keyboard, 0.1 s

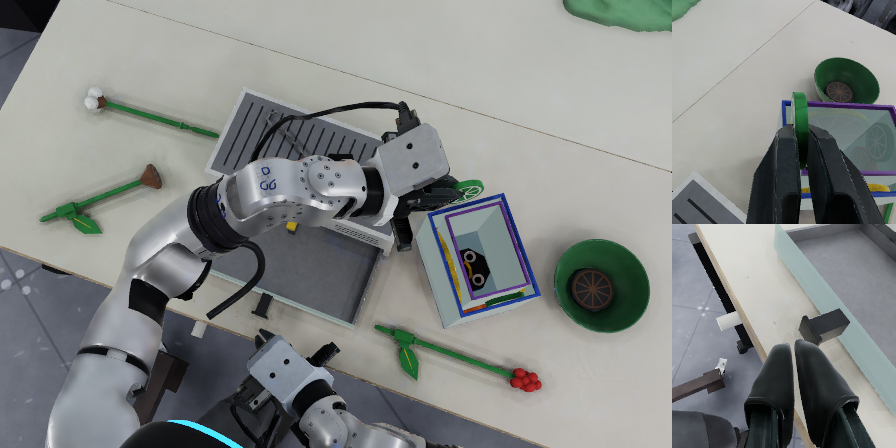R -90 784 69, -59 46 66, 72 -7 69, 4. L 124 637 211, 88 45 16, 23 -10 -97, 6. Camera 827, 0 96 26, 100 0 0

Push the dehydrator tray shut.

R> a1 f2 w1 k1 e1 x1 L> d2 f1 i1 j1 x5
